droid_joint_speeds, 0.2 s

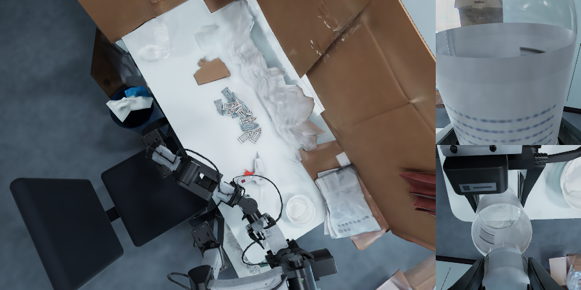R joints -16 84 91 -94 1 -107, 230 -300 225, 4 -3 -100, 100 2 4, 33. L joints -59 133 65 64 28 1, 226 -299 93, 5 -100 -5, -100 -5 0, 65. Camera 164 -9 1060, 8 13 -99, 87 -49 0

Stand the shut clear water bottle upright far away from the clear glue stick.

[0.00, 0.06, -0.01, -0.01, 0.01, 0.00, 0.80, 0.00, 0.00, 0.00, 0.00, 0.00, 0.00, 0.42]
